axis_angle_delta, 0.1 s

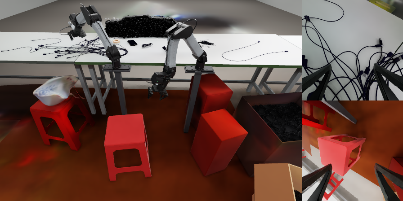R -164 15 -146, -4 41 -91, 32 -86 -40, 98. L 408 769 84, 47 52 -71, 74 -67 0, 98. Camera -1057 -5 598, 76 4 -65, 5 -100 -1

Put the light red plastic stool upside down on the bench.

right position: -5.7 2.3 -5.2; rotation: 0.88 0.44 -0.17 8.0
left position: 0.0 0.3 0.1; rotation: 0.41 -0.78 0.47 0.5
